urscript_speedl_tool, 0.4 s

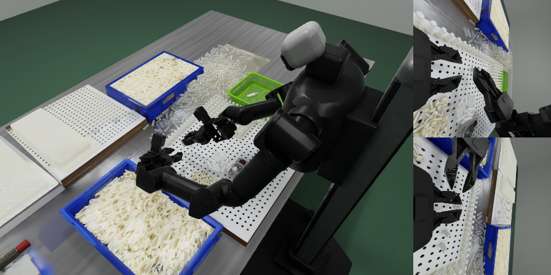R -106 986 911, -73 61 31, 40 1 92, 13. L -138 1005 853, 40 50 76, 88 0 -47, 37. Camera 1075, 0 73 69, 100 0 0

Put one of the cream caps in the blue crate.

speedl(in_tool([0.001, 0.001, -0.001, 0.00, 0.00, 0.00]), a=5) # right
rq_move(246) # right
speedl(in_tool([0.002, 0.001, 0.007, -0.01, 0.00, 0.00]), a=5) # left
rq_move(156) # left
